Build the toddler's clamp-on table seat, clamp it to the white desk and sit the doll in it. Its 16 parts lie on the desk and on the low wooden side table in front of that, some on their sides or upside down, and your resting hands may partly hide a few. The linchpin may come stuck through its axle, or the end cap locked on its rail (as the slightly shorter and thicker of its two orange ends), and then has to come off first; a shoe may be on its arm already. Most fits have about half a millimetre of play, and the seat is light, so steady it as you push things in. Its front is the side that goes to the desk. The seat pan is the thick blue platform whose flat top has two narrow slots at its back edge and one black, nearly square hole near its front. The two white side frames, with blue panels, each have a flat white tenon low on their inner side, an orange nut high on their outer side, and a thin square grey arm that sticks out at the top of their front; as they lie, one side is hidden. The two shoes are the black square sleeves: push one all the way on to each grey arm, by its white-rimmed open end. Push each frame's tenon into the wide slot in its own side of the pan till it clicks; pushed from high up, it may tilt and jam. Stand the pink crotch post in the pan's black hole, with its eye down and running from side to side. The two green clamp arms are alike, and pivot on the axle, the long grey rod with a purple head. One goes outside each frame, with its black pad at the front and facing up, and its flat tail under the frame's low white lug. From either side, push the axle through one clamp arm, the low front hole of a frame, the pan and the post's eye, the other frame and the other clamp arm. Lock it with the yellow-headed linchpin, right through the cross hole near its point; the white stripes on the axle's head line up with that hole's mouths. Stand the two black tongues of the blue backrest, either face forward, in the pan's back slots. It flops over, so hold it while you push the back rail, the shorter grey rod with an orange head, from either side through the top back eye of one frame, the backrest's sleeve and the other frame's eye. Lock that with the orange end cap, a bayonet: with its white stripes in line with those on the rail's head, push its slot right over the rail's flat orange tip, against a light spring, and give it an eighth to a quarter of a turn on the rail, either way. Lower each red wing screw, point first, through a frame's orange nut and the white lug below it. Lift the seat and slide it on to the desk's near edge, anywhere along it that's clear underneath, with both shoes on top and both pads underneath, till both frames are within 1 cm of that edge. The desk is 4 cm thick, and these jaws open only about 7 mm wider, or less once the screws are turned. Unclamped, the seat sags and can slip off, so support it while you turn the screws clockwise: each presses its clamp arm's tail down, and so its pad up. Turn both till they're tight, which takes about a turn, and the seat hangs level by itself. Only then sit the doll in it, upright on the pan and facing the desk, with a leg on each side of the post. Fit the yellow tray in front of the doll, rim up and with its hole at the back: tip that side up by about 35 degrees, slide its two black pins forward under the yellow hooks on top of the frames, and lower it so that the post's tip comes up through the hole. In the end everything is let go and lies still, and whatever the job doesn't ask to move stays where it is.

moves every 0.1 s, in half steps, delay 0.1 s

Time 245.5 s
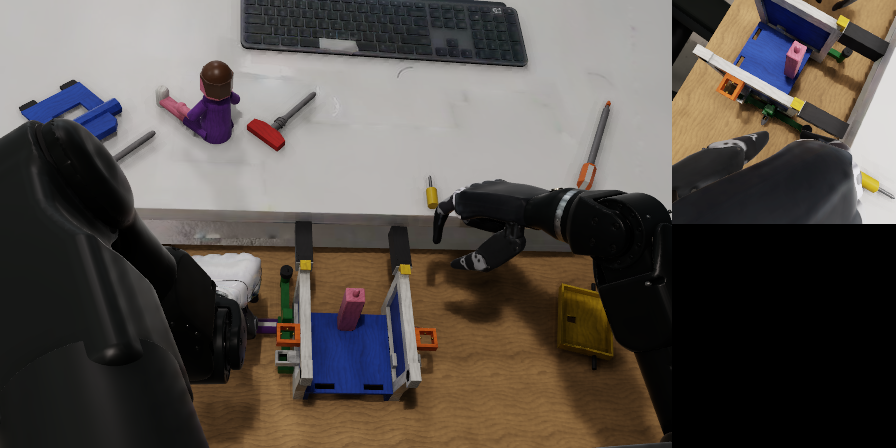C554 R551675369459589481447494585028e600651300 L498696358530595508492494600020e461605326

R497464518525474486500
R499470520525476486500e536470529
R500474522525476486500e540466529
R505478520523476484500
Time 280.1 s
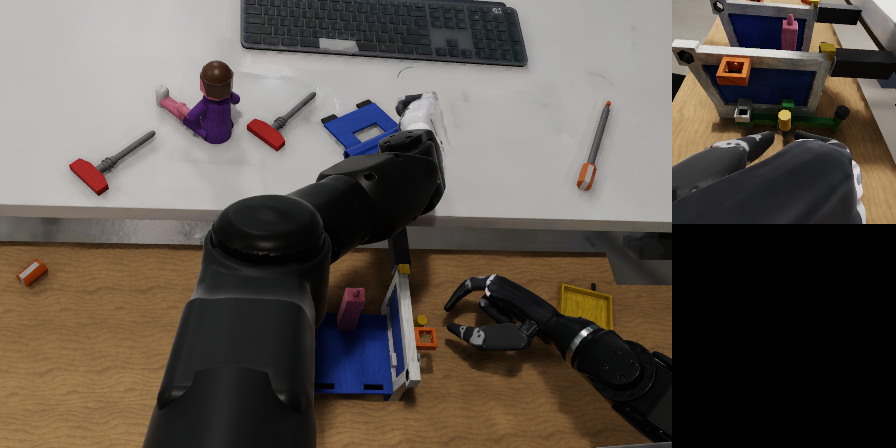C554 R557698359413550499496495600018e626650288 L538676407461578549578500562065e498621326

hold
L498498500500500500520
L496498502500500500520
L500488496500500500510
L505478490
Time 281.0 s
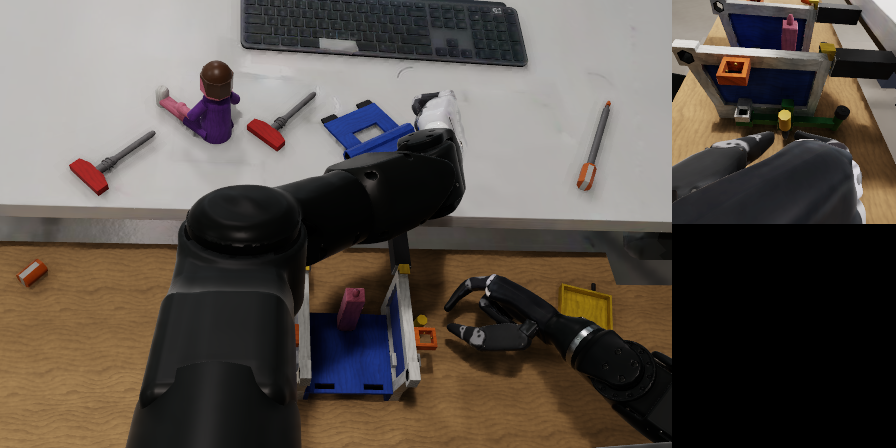C554 R557698359413550499496495600018e626650288 L542669402462578550579500561082e494619327

L494496502
L494500500
L492500499
L492500499
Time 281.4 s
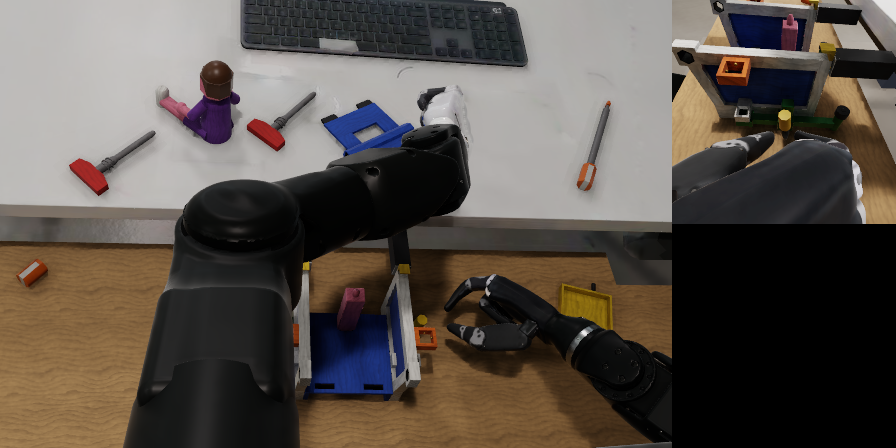C554 R557698359413550499496495600018e626650288 L542668402462578550579499561082e493619327

hold
hold
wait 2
L504506496511502509500
L507514492525504518500
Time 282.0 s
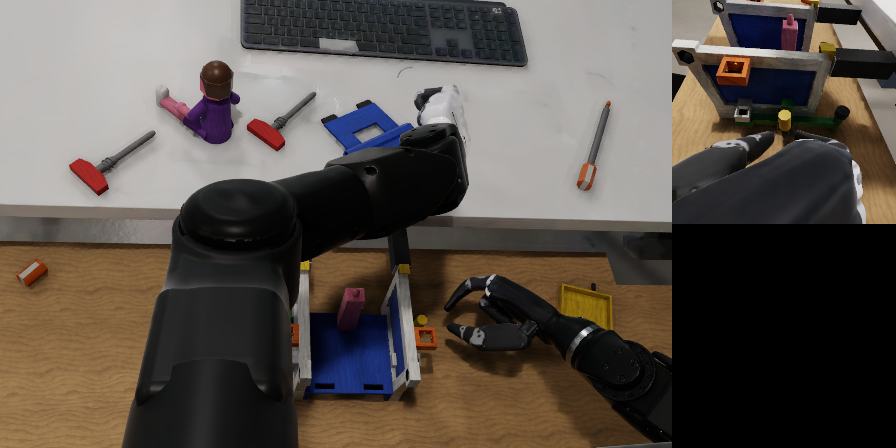C554 R557698359413550499496495600018e626650288 L541667402461576551579499562082e493619327

L511522487526506522500
L513526481524506522500
L511522485526506522500e520546473
L511524485526506522500e522552468
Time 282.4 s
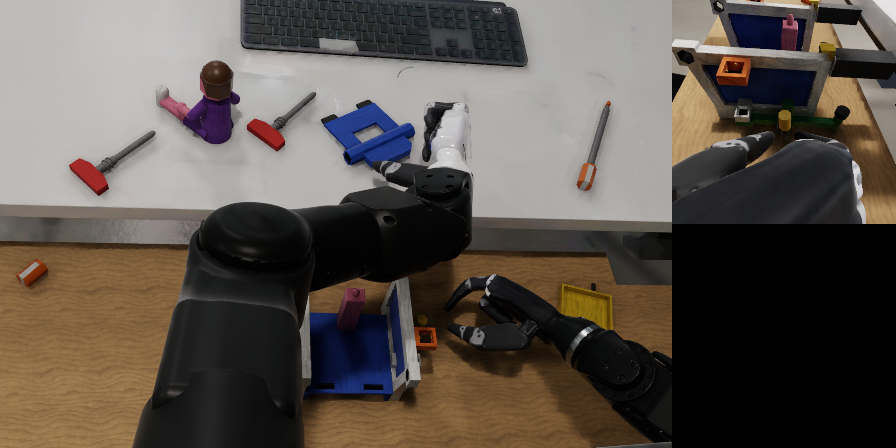C554 R557698359413550499496495600018e626650288 L542669402452557567580498559082e496624324

L509532481523504518500
L509528483525504520500
L509520489515504513500
L507514490e509518487
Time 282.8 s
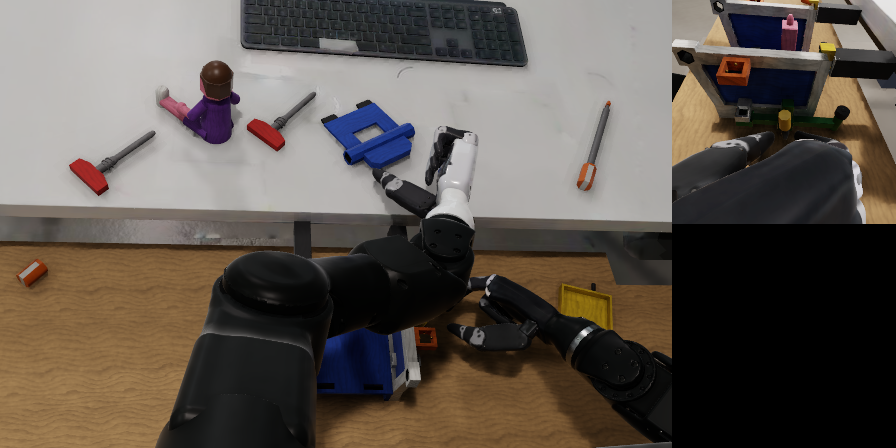C554 R557698359413550499496495600018e626650288 L542672399447538576582499557082e500631320

L504502496
L502504498
L504504498
L504504498
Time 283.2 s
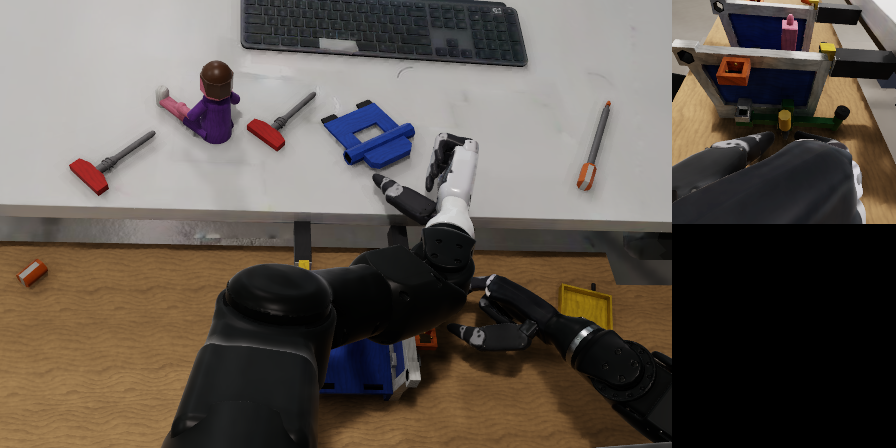C554 R557698359413550499496495600018e626650288 L543673399447536577582499557082e501633318

L504502498
hold
hold
hold
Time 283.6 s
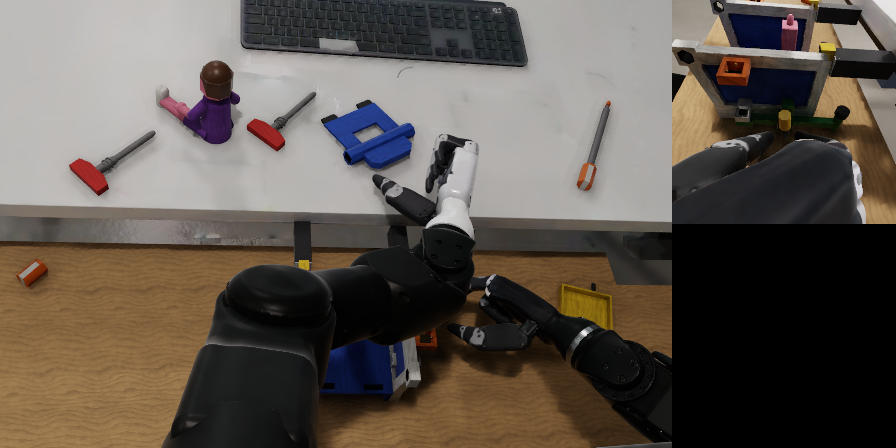C554 R557698359413550499496495600018e626650288 L543673399447536577582499557082e501633318

hold
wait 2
L491506513
L484512525
L480510527
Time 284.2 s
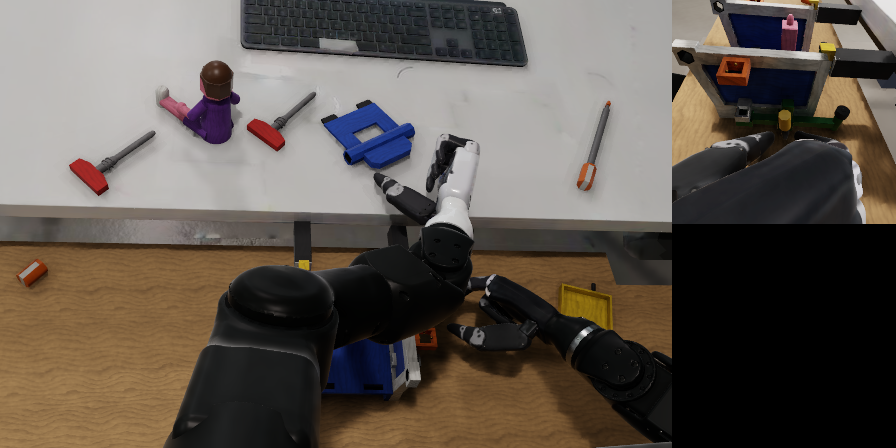C554 R557698359413550499496495600018e626650288 L543674400448535578583500555082e501633318

L485508519
L489504515e513510491
L491502513e513510489
L487512509496496496500
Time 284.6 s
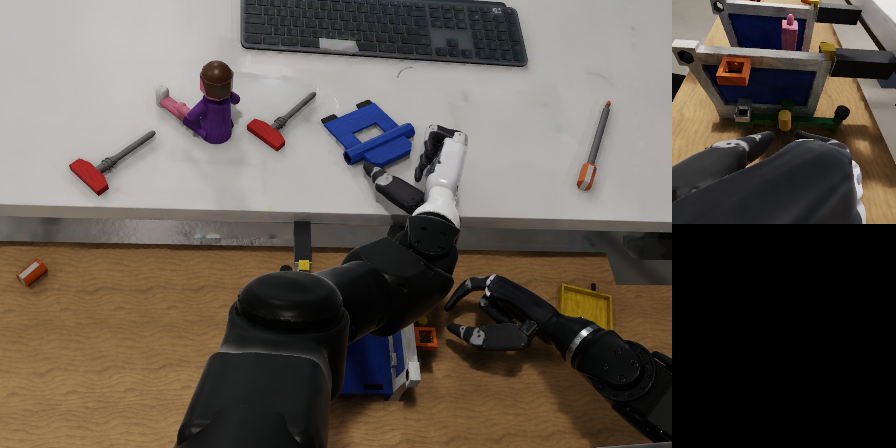C554 R557698359413550499496495600018e626650288 L540675404448535578583499556082e504634317

L489510511
L489506511
L493502508
L498500504500498498483
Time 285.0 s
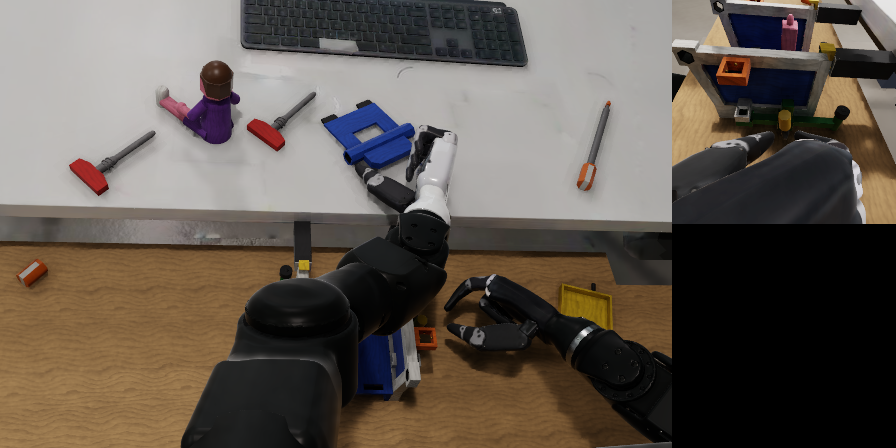C554 R557698359413550499496495600018e626650288 L538678406448536577583500556082e506634316

L502498502500498498483
L500498502500498498460
L500496502502498498460e504506494
L500496502502498498460e502506494
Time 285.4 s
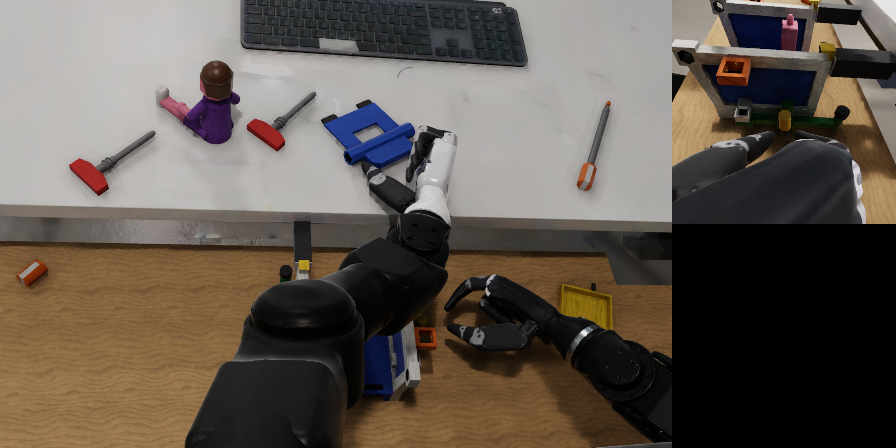C554 R557698359413550499496495600018e626650288 L538677406447536577583500556064e507634316

L498504500498498498460
L498502500498500500460
hold
hold
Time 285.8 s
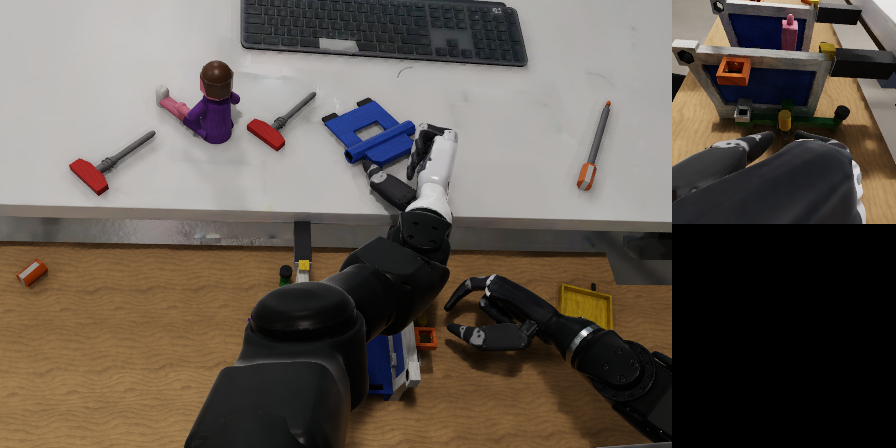C554 R557698359413550499496495600018e626650288 L539678406448537577582499557064e507634316

L496498502
hold
hold
L498482500
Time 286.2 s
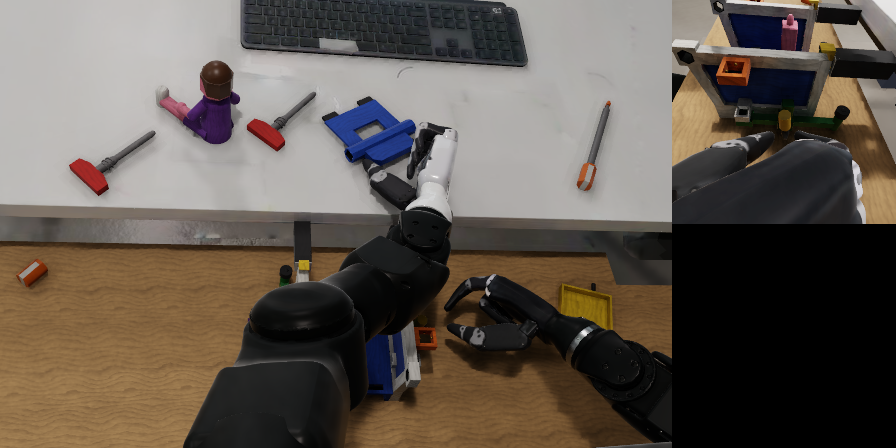C554 R557698359413550499496495600018e626650288 L539677406447537577582499557064e507634316

L498464500
L494452504
L494448506
L498466506
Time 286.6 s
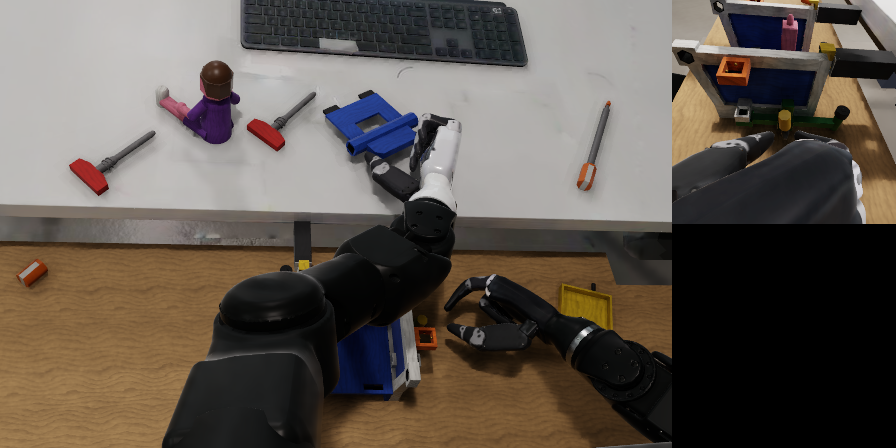C554 R557698359413550499496495600018e626650288 L538672406447538576582500557064e501634317

L500484504
L500496502
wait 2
L496476470488506495490
L490456439473510492490
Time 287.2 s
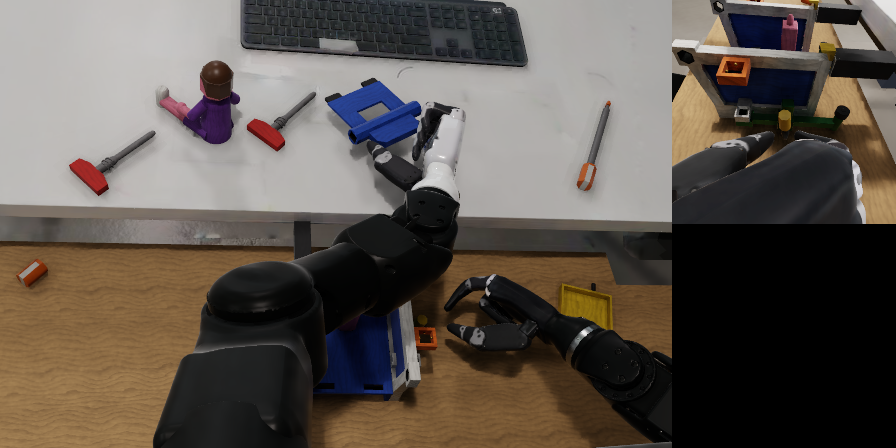C554 R557698359413550499496495600018e626650288 L539668405448539576583500556064e497632319

L479434432471514490490
L475424436473514488490
L480420438473514488490
L483420437473514488490
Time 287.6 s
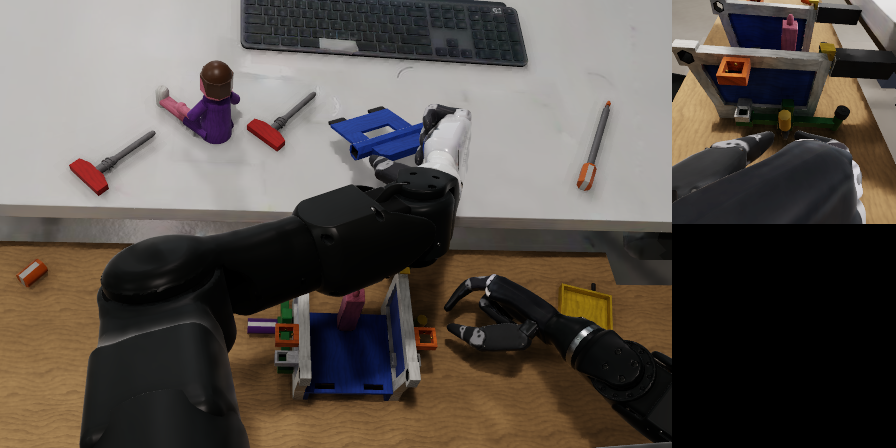C554 R557698359413550499496495600018e626650288 L537658390459560569588507547064e479628321

L483420437473514488490e434428521
L481424436473512490490e438416524
L476426444476510492490
L482432443475512490490
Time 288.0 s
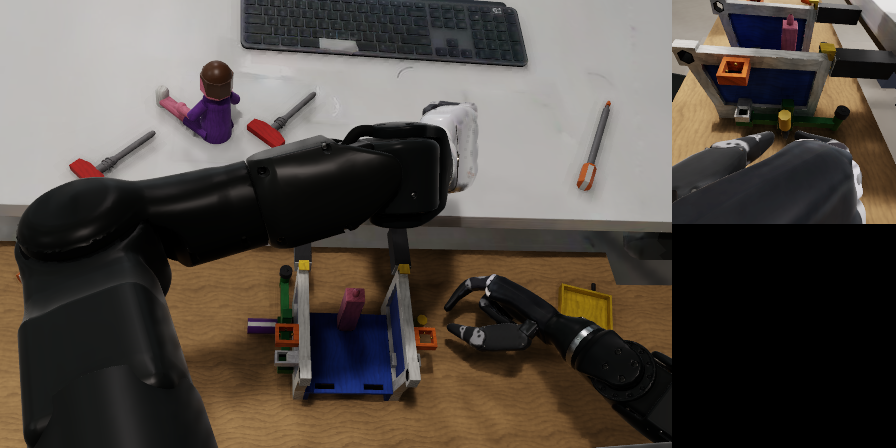C554 R557698359413550499496495600018e626650288 L535645375471578555593509536064e467616324

L482452441473512490490e452436503
L482464443473512490490e450434500
L484474471486506495490
L488488467486506493490
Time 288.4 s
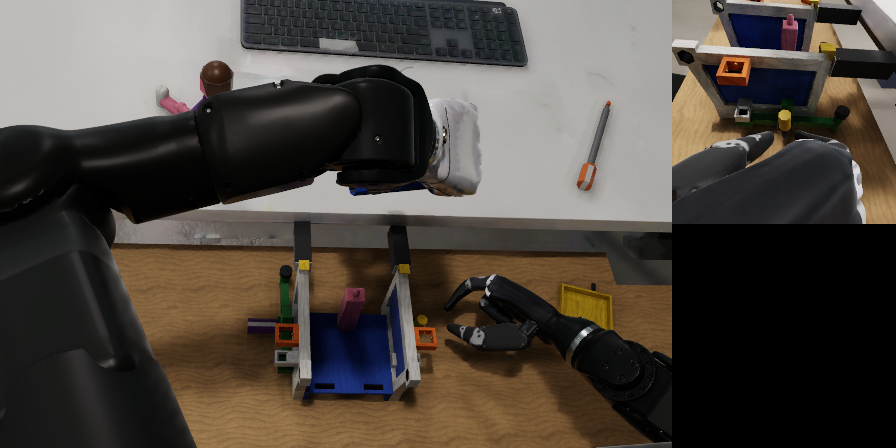C554 R557698359413550499496495600018e626650288 L532637363481590540596509525064e458606324

L492504441473510488490
L493504459482508493490e471472492
L490520467484506495490e473476490
L489532455478508492490
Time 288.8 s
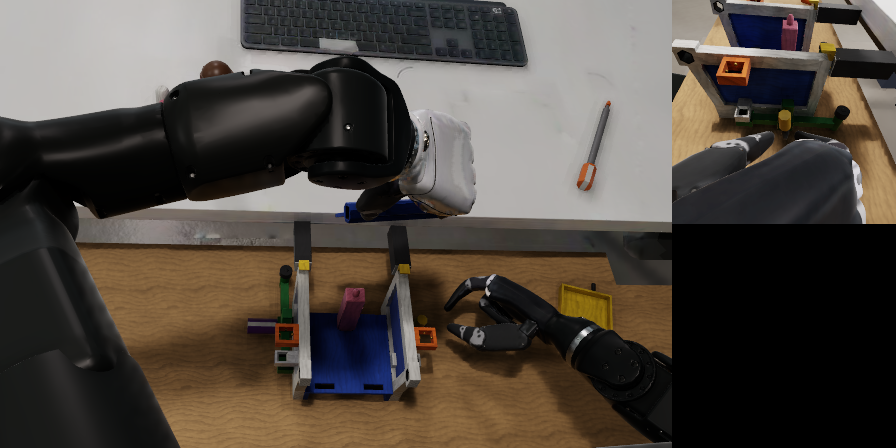C554 R557698359413550499496495600018e626650288 L530638354488595528598507518064e453603322

L491530459480508493490
L491546457478506494490
L493556455478506492490e481512485
L491564453476508492490e479510482
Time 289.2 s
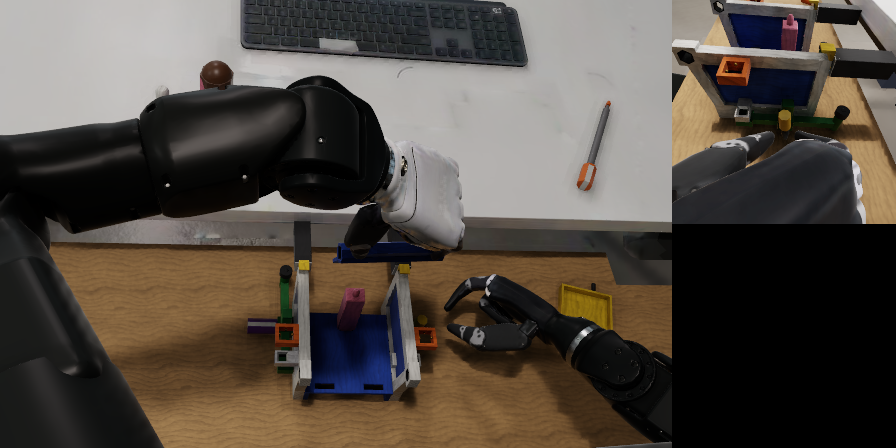C554 R557698359413550499496495600018e626650288 L530645346494599516599504511064e449604320

L487564463480506495490
L490566467482504495490
L494566468484504495490
L496546478488502497490e496498498
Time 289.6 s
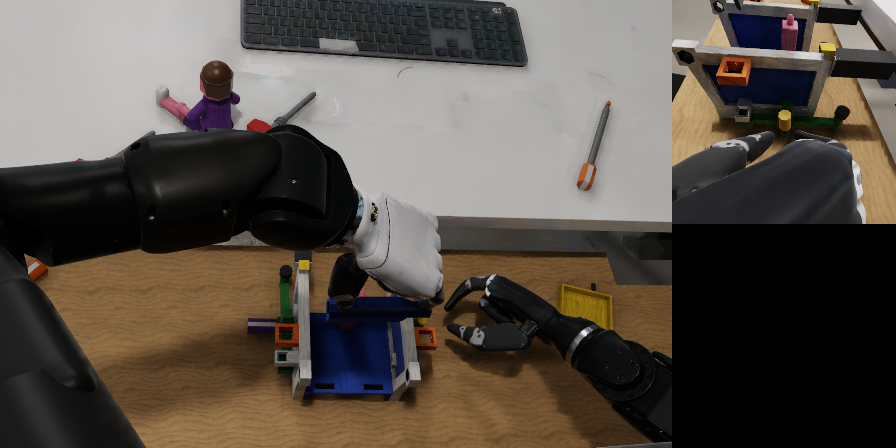C554 R557698359413550499496495600018e626650288 L528657339499600503600501506064e447608317

L499536482490502497490e500486504
L497530492496502498490
L499530492496500498490
L499528488494502498490e504490506
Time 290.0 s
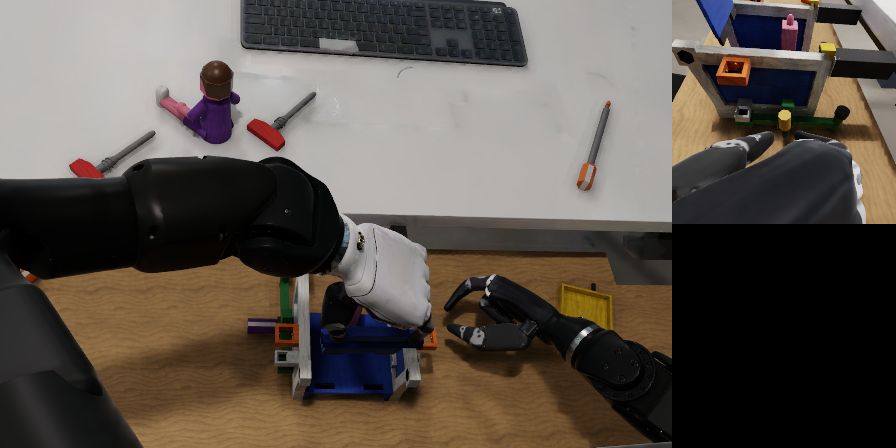C554 R557698359413550499496495600018e626650288 L527664335500600498600500504064e446608317

L499524488494502498490e505480510
L498516498
L502510502500500500490
L502512500498500498490
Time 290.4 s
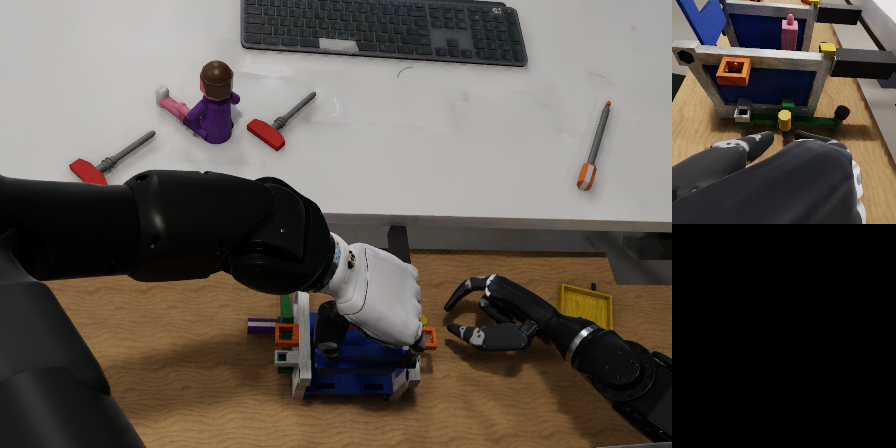C554 R557698359413550499496495600018e626650288 L527669333501600494600499503064e447607317

L502514496e509480513
L502514494496500498490e511474515
L500506500
L504498504
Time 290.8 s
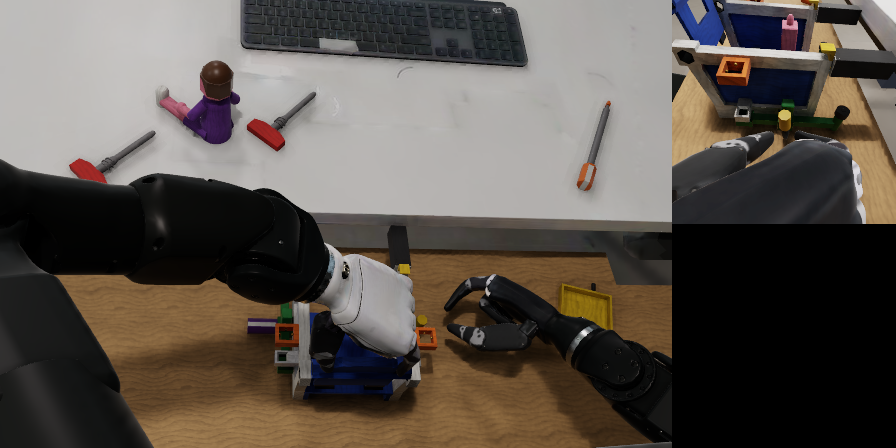C554 R557698359413550499496495600018e626650288 L526672332501600492600499502064e448605318

L506498504
L506498502
L504498502
hold
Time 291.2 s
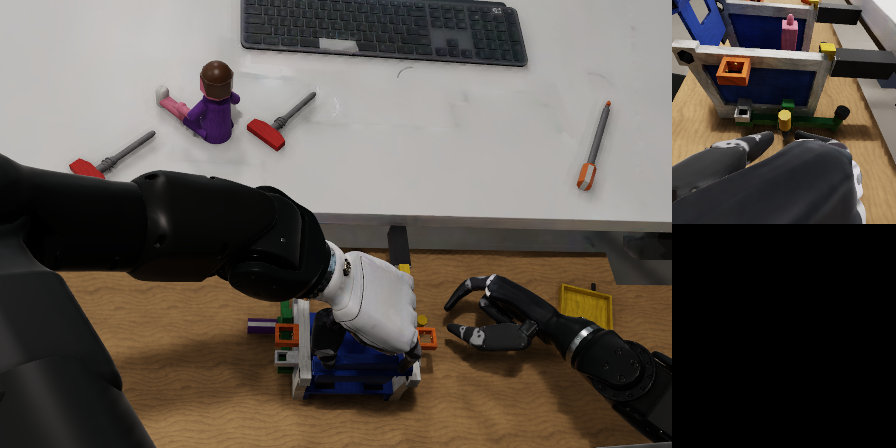C554 R557698359413550499496495600018e626650288 L526672332501600492600499503064e448605319

hold
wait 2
L502506500
L504512502502502500490
L504514502
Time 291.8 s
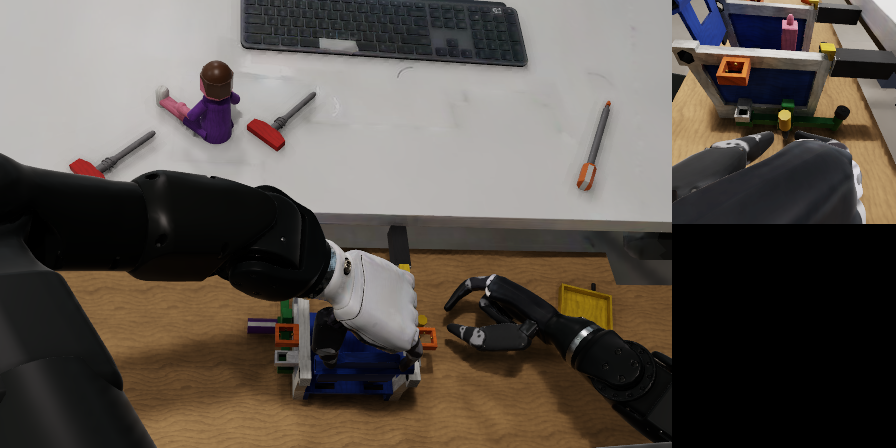C554 R557698359413550499496495600018e626650288 L527672333502600493600498503064e448604319

L502516500e515486513
L500518498e515480515
L498514504
L502504504
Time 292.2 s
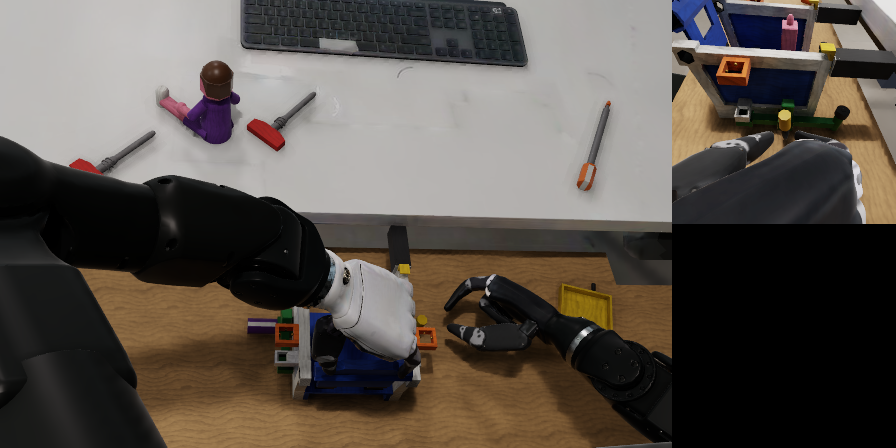C554 R557698359413550499496495600018e626650288 L527676332502600493600498502064e450603321

hold
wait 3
L500502500502502502490
L498506500
L498510502e513486511
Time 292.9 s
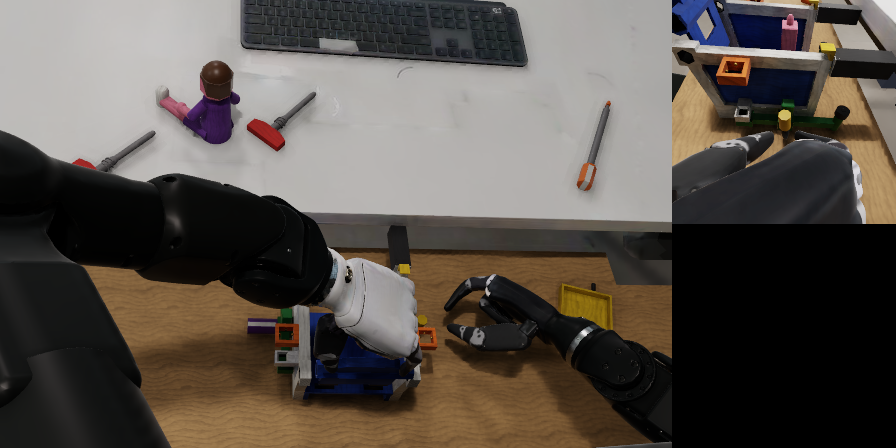C554 R557698359413550499496495600018e626650288 L528676333502600493600498502064e451603321

L498514502e515484513
L500512504
L502512504
L502514504
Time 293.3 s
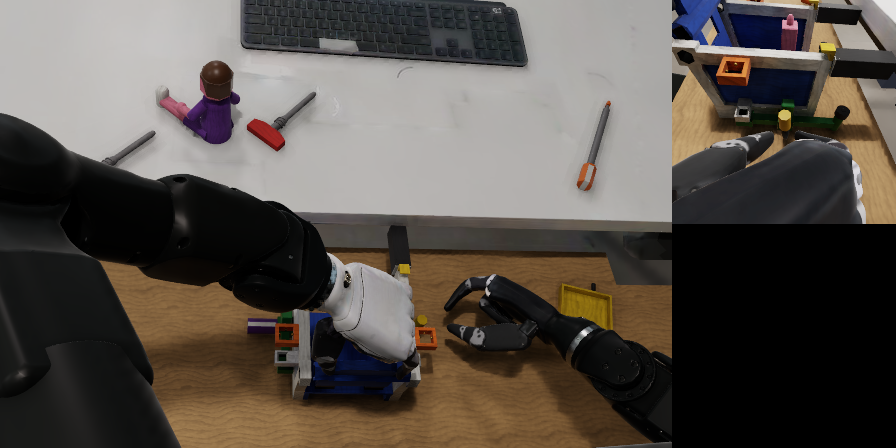C554 R557698359413550499496495600018e626650288 L527678333501600494600499501064e453601323

L500514502e513494509
L498516498e515492509
L498516500
L500518502
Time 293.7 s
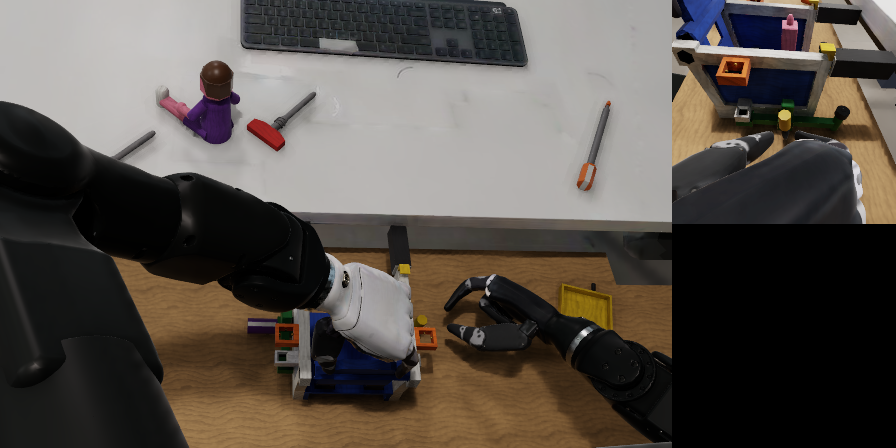C554 R557698359413550499496495600018e626650288 L527680334502600494600498501064e455600324

L500516502
L500516502
L500516500
L498516500
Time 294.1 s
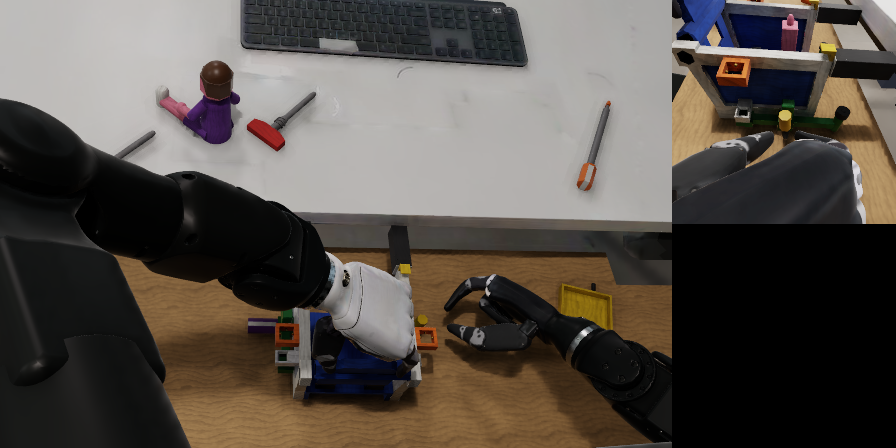C554 R557698359413550499496495600018e626650288 L528680334502600494600498501064e455600324

L498516500
L498516500
L498516500
L498516500
L498516500
L498516500
L498516500
L498516500
L498516500
L498506498
L498496494500500502490
L497488492
L494480494
L494474496e500466506
L494474498e501462508
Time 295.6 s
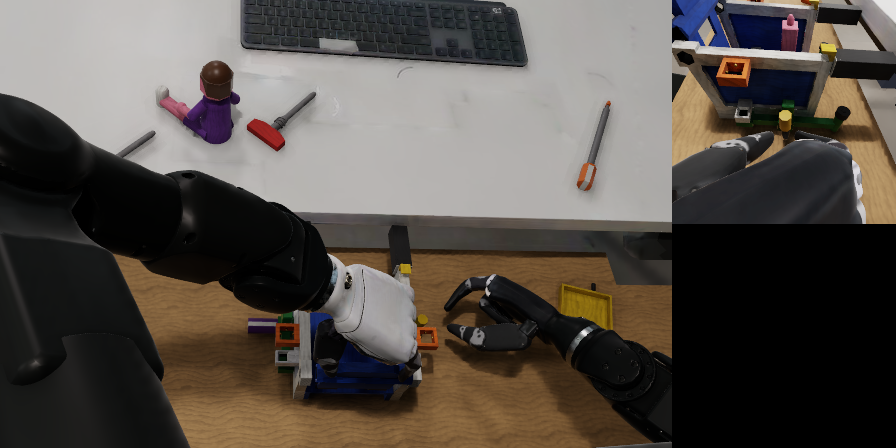C554 R557698359413550499496495600018e626650288 L528678333501600493600499501064e455598324

L496482500
L498492502
hold
hold
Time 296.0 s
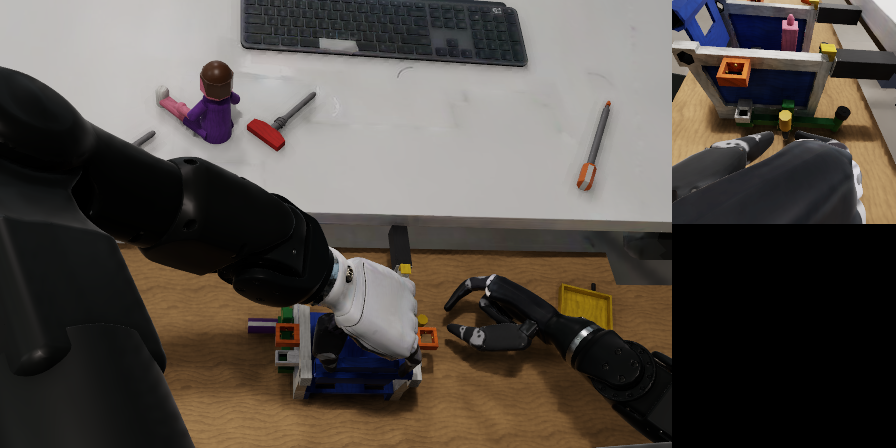C554 R557698359413550499496495600018e626650288 L527675333501600494600499501064e456594325

hold
L502500502492500499490
L504502504486500497490
L504506506488500499490
L504508504488500499490
L502510502492502499490e525492512
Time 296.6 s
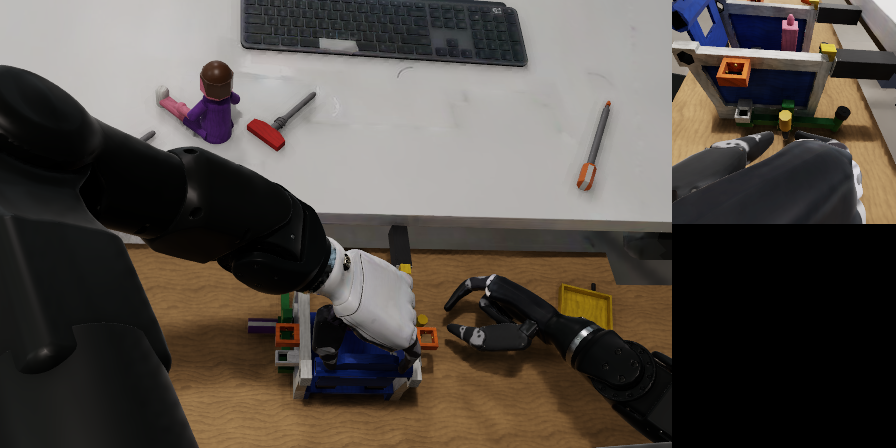C554 R557698359413550499496495600018e626650288 L527675334502599486600498502064e457594326

L502512502e525488512
L500512502
L502510504
L502514502
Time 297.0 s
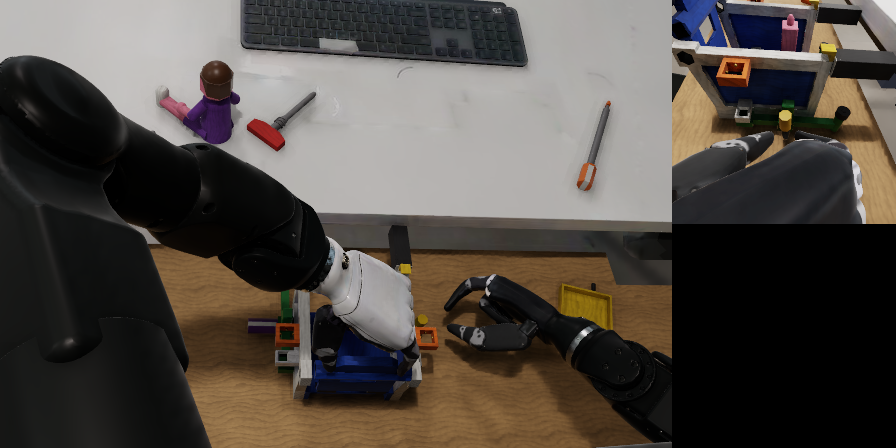C554 R557698359413550499496495600018e626650288 L527677334502599483600498501064e460594328

L502516500e520500507
L500516498e521496510
L500516500
L500518506
